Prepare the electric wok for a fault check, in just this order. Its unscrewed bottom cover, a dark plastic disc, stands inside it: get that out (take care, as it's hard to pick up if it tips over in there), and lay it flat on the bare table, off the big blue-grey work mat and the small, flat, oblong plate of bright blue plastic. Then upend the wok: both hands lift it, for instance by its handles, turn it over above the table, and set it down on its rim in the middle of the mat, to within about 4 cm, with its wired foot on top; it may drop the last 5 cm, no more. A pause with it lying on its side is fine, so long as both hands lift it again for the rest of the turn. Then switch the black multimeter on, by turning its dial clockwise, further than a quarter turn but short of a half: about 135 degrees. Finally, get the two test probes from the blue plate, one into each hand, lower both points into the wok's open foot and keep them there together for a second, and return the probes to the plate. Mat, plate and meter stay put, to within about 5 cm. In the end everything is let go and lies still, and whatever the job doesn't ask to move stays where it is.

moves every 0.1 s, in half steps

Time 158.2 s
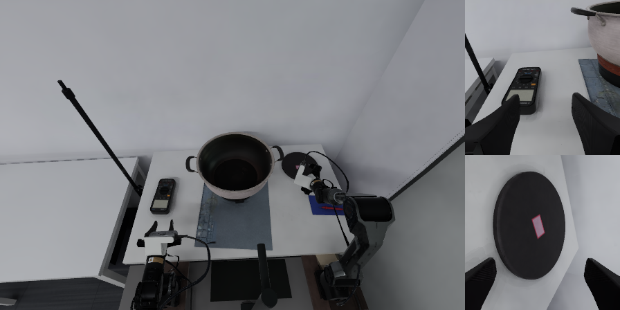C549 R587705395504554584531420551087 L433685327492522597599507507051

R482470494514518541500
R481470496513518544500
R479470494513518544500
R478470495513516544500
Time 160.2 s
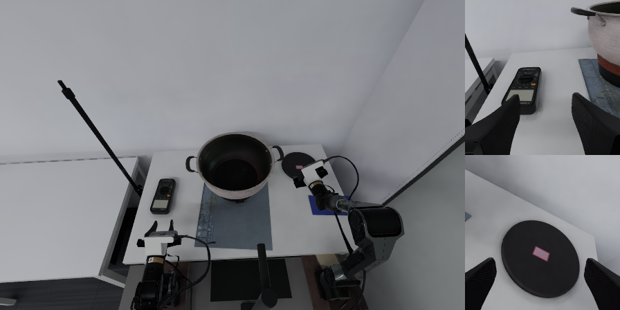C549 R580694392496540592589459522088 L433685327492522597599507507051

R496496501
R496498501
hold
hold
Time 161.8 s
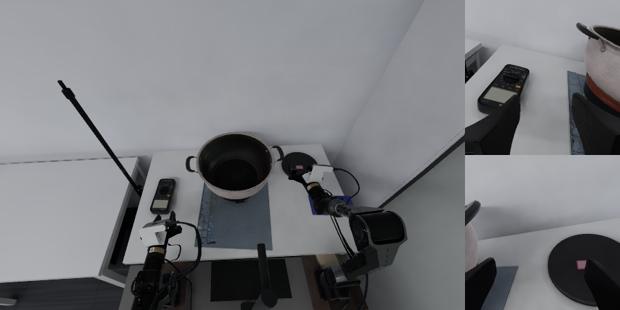C549 R571685390486526595597524507088 L434682333495524597597477511051

R479480497502504548500 L499424551521492451500
R479480497502502548500 L497426552521492451500
R479480497502502548500 L494428555521492451500
R477478498502502548500 L492430556523490449500
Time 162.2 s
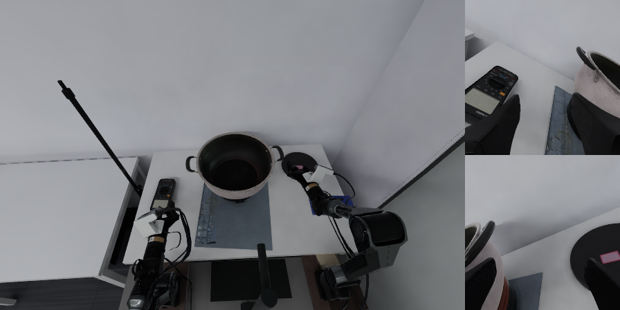C549 R567682390481521596584553505088 L434677341495520598584448515051

R477478498500500547500 L491432560523490449500
R479478497500500547500 L492434562523490452500
R480480498500500547500 L496438564524492451500
R477480498500498547500 L502442564524494451500
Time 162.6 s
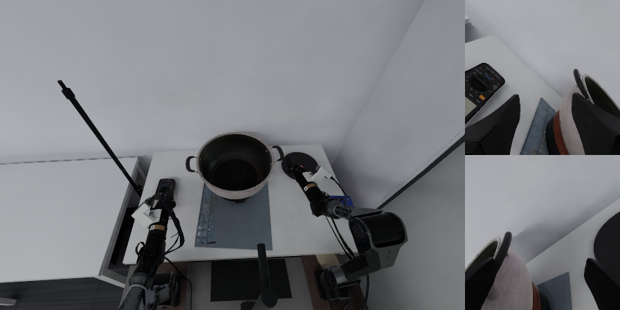C549 R564679389478516596569572504088 L433674349493518598569429517051

R477480498499498548500 L514448566524498451500
R477482498497496547500 L524450569524500451500
R477484498497496547500 L537454568524504451500
R479484500498496544500 L541456565524504454500
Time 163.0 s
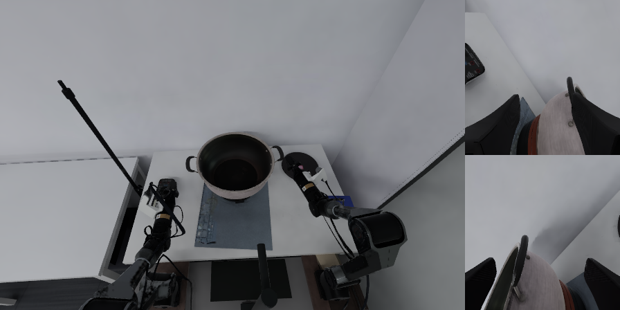C549 R560675389473509596544590503088 L437675360497516599544412516051

R484490500497496531500 L533452548523504465500
R487494500498496525500 L529454541522504471500
R488496502497498521500 L528456536519504473500
R488494502498498520500 L530456535521504475500
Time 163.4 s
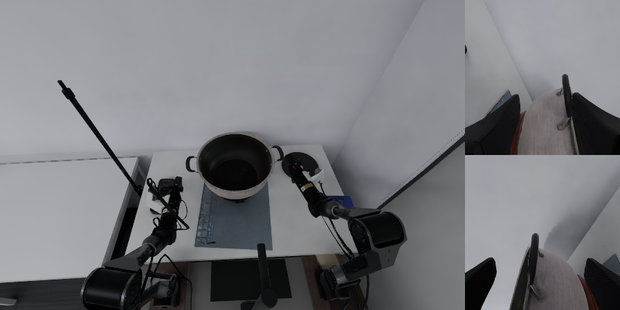C549 R558673388470506595528596503088 L442677366501514599530405513051

R491496502497498518500 L526454531520502478500
R495498504499500514500 L519452526520502483500
R495498504499500511500 L517450523520502486500
R495498504499500508500 L515450521520502486500
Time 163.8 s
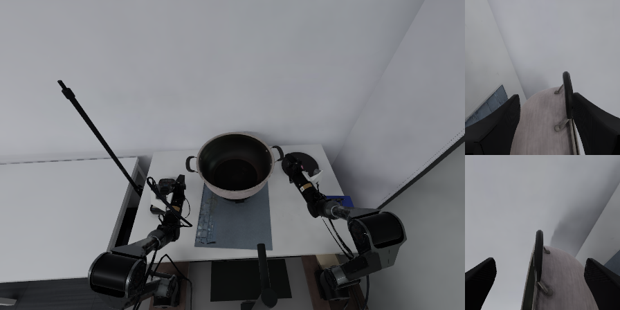C549 R556672388469505595520598502088 L445678369502513599522403512051

R498500504499500508500 L517450520520502486500
R498500504499500508500 L517450520520502486500
R498500504499500508500 L517450520520502486500
R498502504 L514448517518502487500
